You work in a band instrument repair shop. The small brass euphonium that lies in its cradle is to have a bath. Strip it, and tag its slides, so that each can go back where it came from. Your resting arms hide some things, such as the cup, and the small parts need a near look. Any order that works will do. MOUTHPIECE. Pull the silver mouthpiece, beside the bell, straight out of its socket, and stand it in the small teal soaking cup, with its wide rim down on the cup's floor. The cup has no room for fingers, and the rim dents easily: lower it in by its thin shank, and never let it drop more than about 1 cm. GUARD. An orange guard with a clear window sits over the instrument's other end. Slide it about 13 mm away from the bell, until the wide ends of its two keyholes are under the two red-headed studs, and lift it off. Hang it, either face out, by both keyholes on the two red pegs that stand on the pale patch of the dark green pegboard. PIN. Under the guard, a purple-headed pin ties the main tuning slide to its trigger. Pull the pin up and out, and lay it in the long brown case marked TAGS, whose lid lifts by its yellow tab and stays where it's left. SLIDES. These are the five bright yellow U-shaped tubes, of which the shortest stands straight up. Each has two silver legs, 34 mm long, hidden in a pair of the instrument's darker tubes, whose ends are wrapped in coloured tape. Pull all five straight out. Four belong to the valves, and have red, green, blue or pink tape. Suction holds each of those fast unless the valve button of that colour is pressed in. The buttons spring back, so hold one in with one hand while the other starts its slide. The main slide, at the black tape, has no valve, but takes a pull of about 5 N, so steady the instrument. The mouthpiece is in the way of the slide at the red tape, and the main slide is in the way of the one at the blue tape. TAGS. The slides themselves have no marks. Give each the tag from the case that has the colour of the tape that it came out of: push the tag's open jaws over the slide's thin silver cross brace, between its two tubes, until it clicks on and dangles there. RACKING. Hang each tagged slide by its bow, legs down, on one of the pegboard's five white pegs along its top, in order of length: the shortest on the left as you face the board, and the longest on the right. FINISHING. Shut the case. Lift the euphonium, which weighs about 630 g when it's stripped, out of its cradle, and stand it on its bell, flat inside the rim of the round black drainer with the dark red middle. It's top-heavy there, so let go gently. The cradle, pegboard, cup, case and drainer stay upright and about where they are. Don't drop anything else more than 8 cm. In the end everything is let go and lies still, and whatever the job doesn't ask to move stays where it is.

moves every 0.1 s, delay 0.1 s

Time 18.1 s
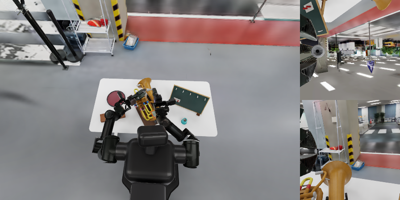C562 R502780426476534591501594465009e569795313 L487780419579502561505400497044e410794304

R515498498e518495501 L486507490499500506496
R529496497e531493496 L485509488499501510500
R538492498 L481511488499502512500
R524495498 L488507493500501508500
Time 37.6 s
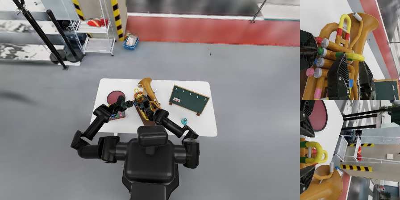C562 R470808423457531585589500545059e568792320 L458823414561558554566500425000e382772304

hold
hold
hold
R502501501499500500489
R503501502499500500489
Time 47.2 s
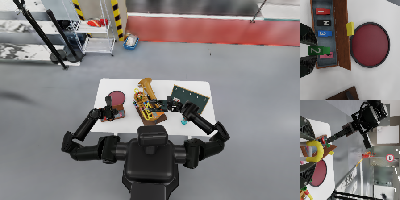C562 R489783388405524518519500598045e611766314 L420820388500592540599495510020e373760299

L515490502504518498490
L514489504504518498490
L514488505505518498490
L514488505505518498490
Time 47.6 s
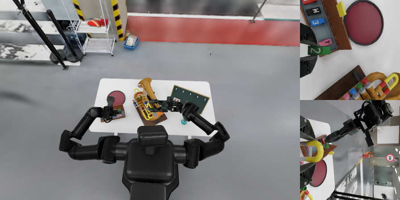C562 R489783388405524518519500598045e611766314 L427817388516589542598491482020e372756300

L516489504505518497490
L516488505505517497490
L516488505505517497490e497490506
L516488506505518497490e493482506
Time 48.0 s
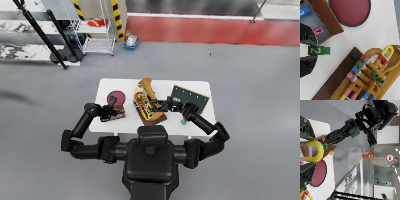C562 R489783388405524518519500598045e611766314 L435814389532585540589487456020e373757302

L514490504505518499490
L516490503505518498490
L517489503505518498490
L515490503504518498490e495481506
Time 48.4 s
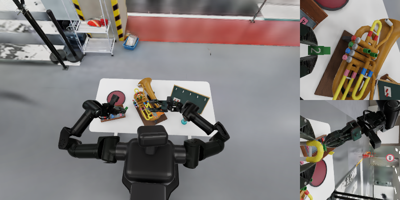C562 R489783388405524518519500598045e611766314 L442810390547581535573486433020e371752304

L516491503504518498490e496484507
L514492503505517498490
L516491503505518497490
L515492503504518497490
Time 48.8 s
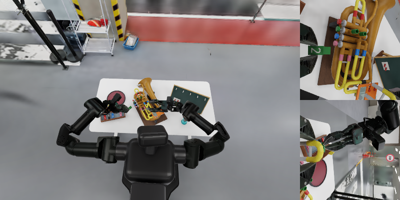C562 R489783388405524518519500598045e611766314 L450806390560576525552487415020e370748307

L516491504504517497490
L517490505504517497490
L517490505505517497490
L517490505505517497490
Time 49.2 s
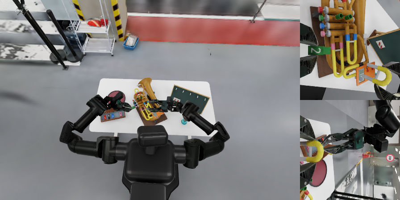C562 R489783388405524518519500598045e611766314 L457803390568572511526490404020e373751312

L517491504505518497490
L517490505505518496490
L517490505504517496490
L522488505504516497490
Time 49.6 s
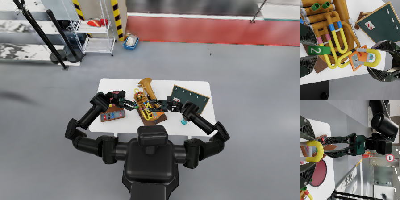C562 R489783388405524518519500598045e611766314 L465799390573568495499495400019e377755319

L527485504504515497490
L519488503503509498490
L514490502502502499490
L514491500
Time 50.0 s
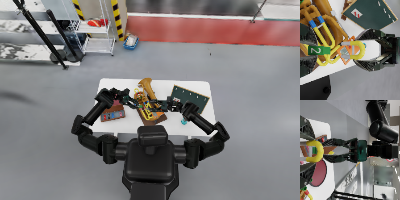C562 R489783388405524518519500598045e611766314 L473795391574566485482498402019e383759327

L516490499
L513492499
L510493500
L508494500501501500490
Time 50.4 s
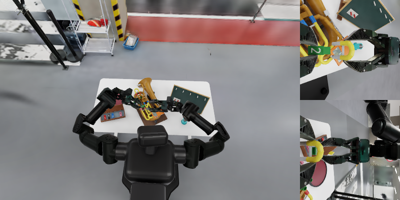C562 R489783388405524518519500598045e611766314 L479792390574566486482499402019e385760329

L507495501
L506496501
L506495500
L506495500
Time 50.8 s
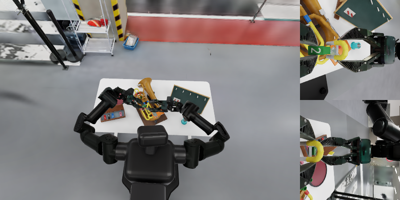C562 R489783388405524518519500598045e611766314 L482791389574565485481499402019e386760330

L504496501
L501498501
L500499502
hold
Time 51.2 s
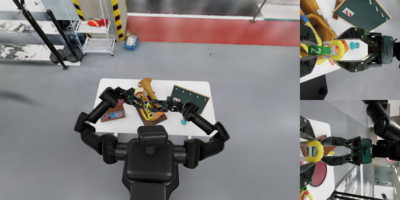C562 R489783388405524518519500598045e611766314 L483790389574566485481499402019e387760331

hold
L499499502
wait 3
L500498500
L500498499
L504496499
L507496499
L508496498
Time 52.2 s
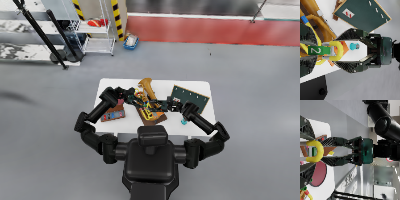C562 R489783388405524518519500598045e611766314 L484789389574566486481500402019e387760332

L507497497
L507497498
L509496498
L506497498
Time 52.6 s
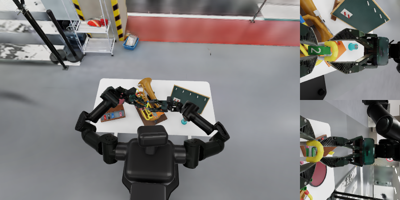C562 R490783388405524518519500598045e611766314 L486788389574566486482500402019e388760333

L503499498
L503499498
L502499498
L501500498
L501500498
L501500498
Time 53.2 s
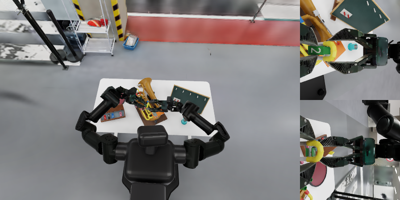C562 R490783388405524518519500598045e611765314 L487787389574566486482500402019e388760333

hold
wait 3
L501499499500500500514
L501499499500500500514
L500500499500500500511
